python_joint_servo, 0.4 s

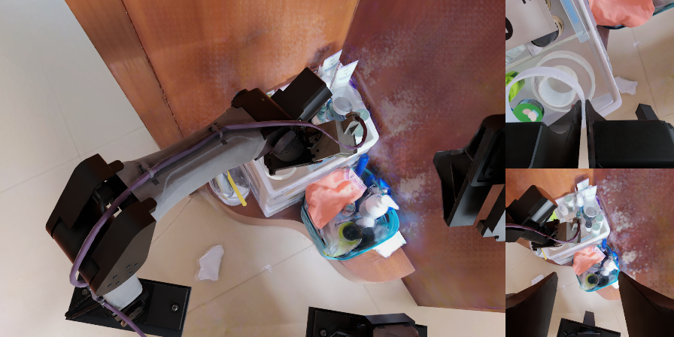R joints 12 75 138 -94 -1 -1, 198 -183 702, 83 20 -51, 24 -97 0, 60. L joints -38 106 81 -46 13 36, 299 -26 321, 11 -37 -92, -97 -24 -2, 4. Camera 49 0 1028, 31 5 -95, 16 -99 0
right.servo_j([0.218, 1.315, 2.410, -1.636, -0.014, -0.014])
right.gripper.move(0.060)
left.servo_j([-0.660, 1.847, 1.410, -0.799, 0.227, 0.633])
left.gripper.move(0.004)

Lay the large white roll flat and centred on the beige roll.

right.servo_j([0.217, 1.315, 2.403, -1.620, -0.012, -0.003])
left.servo_j([-0.663, 1.844, 1.384, -0.798, 0.256, 0.636])
left.gripper.move(0.000)
